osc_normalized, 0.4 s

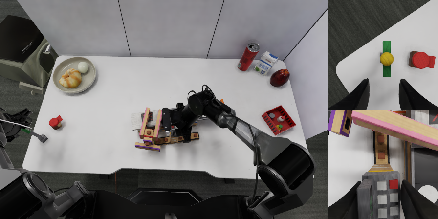R 253 -25 136, -6 30 -95, 98 18 0, 38. L 211 520 192, 19 28 -94, 83 -56 0, 30. Camera 2 0 859, 42 3 -91, 4 -100 -1

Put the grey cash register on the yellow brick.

[-0.010, 0.009, -0.041, -0.004, 0.012, 0.009, 1.00, 0.000, 0.000, 0.000, 0.000, 0.000, 0.000, 0.41]
